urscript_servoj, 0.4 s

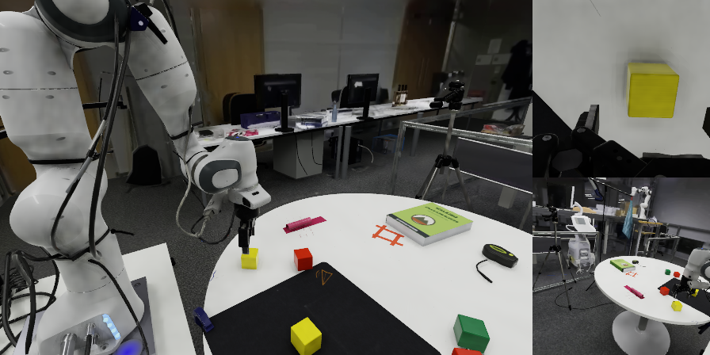R joints -6 2 13 -160 -2 164 42, 386 49 81, 0 1 -100, 57 82 0, 90. Camera 133 -577 584, 42 82 -38, 88 -47 -3
servoj([-0.1122, 0.0376, 0.2306, -2.7868, -0.0432, 2.8609, 0.7311])
rq_move(0)

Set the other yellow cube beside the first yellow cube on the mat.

servoj([-0.1028, 0.0381, 0.2234, -2.7917, -0.0613, 2.8642, 0.7596])
rq_move(1)
